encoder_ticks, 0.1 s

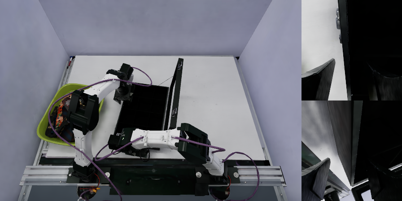R joints 79 122 95 -68 23 1, 133 25 57, 36 -16 -92, 91 -16 38, 59. L joints -22 119 93 -52 -4 -11, 383 158 48, 22 -1 -98, -17 -99 -2, 48. Camera -154 -1 945, 52 1 -85, 0 -100 -1
2944,3433,3130,1271,2304,2056,59,1801,3396,3106,1454,2006,1918,48

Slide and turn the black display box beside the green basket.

2953,3419,3178,1201,2311,2062,80,1801,3381,3151,1397,2014,1921,80
